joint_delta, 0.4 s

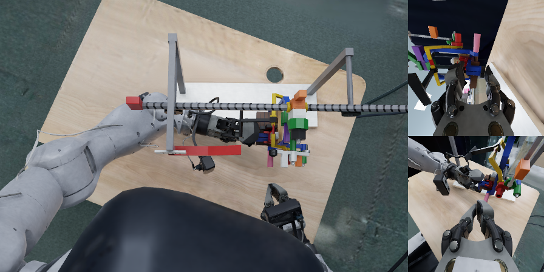R joints -29 -24 -38 -119 -30 34 -35, 275 -121 171, 72 62 -32, 65 -76 1, 0. L joints 53 -82 -34 -32 138 37 62, 380 -47 114, 11 -99 -1, -11 -1 -99, 43. Camera 193 9 1092, 15 6 -99, 37 -93 0

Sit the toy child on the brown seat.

L479450484604471552557457
